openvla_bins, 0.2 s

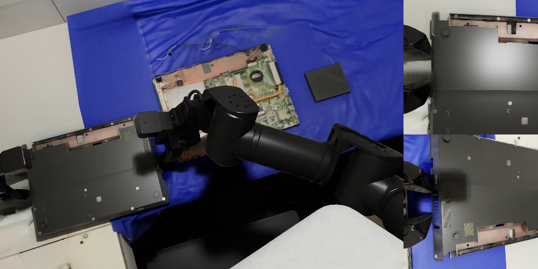R -106 35 1018, -45 34 83, -26 -94 24, 38. L -438 120 990, 17 19 97, 28 93 -24, 38. Camera 1020, 0 -24 -97

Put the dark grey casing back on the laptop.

132 121 108 128 127 128 102 130 121 108 128 129 128 102
